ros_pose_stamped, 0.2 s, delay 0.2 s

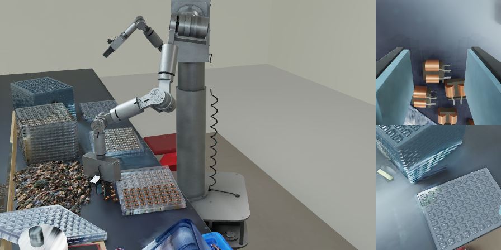R 528 -415 404, 72 -3 -69, -1 -100 3, 82. L 340 618 43, 0 0 -100, 90 -44 0, 32. Base. Camera -65 2133 885, 4 -94 -34, -100 -4 0
right_pose: {position: {x: 0.5275, y: -0.4147, z: 0.4039}, orientation: {x: 0.920, y: 0.000, z: 0.392, w: 0.015}}
right_gripper: {position: 0.0820}
left_pose: {position: {x: 0.3400, y: 0.6177, z: 0.0428}, orientation: {x: -0.850, y: -0.527, z: 0.000, w: 0.002}}
left_gripper: {position: 0.0321}
base: {forward: 0.0000, left: 0.0000, turn_left: 0.000}

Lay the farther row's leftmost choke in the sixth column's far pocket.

right_pose: {position: {x: 0.5276, y: -0.4148, z: 0.4039}, orientation: {x: 0.920, y: 0.000, z: 0.392, w: 0.015}}
left_pose: {position: {x: 0.3372, y: 0.6176, z: 0.0251}, orientation: {x: -0.845, y: -0.535, z: 0.000, w: 0.003}}
left_gripper: {position: 0.0319}
